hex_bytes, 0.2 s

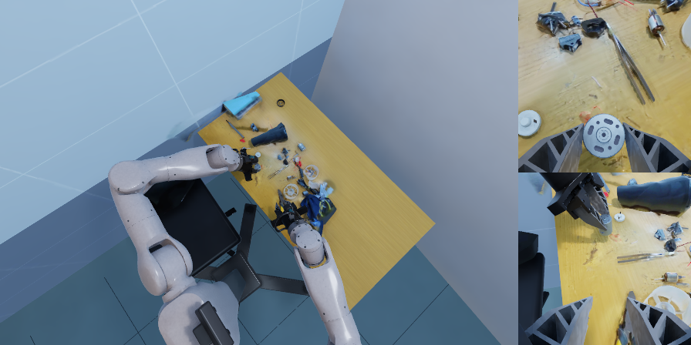R 77 983 158, -30 67 68, 91 0 41, 24. L -18 1086 336, 55 83 13, 20 2 -98, 28. Camera 1136, -1 96 28, 100 1 0

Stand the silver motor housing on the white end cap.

800800800800800800B197606CB78D808A667E7FFF
